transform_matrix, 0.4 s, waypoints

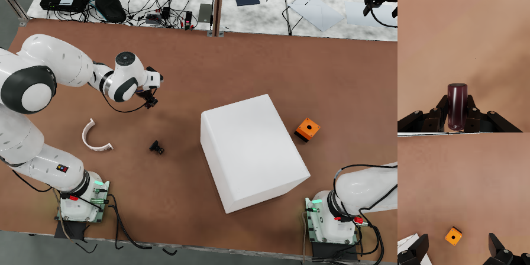R 541 -526 535, 9 -2 -100, -2 -100 2, 89. L 416 295 83, 11 -9 -99, -62 -79 0, 30. Camera -229 21 1134, 43 3 -90, 8 -100 1
right matrix: 0.996 -0.017 0.090 0.541 -0.015 -1.000 -0.020 -0.526 0.090 0.019 -0.996 0.535; gripper: 0.089
left matrix: 0.780 -0.616 0.113 0.416 -0.609 -0.788 -0.091 0.295 0.145 0.003 -0.989 0.083; gripper: 0.030

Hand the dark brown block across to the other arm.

left matrix: 0.868 -0.481 0.126 0.481 -0.476 -0.877 -0.070 0.139 0.145 0.001 -0.989 0.084; gripper: 0.000
